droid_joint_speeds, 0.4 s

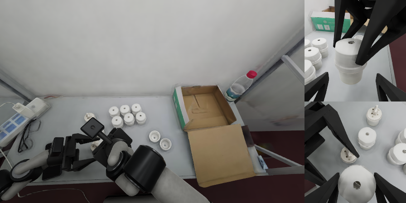R joints -14 30 -37 -132 32 69 -3, 408 50 141, 35 59 -73, 82 -57 -7, 47. L joints -5 63 -32 -110 36 -18 -48, 397 86 115, 20 -96 -20, -98 -20 0, 64. Camera 299 -96 579, 53 -5 -84, -4 -100 3

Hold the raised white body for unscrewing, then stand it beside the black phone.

[-0.01, 0.02, 0.03, -0.04, 0.17, 0.00, 0.12, 0.99, -0.02, -0.06, -0.01, 0.02, 0.00, 0.04, -0.04, 0.27]
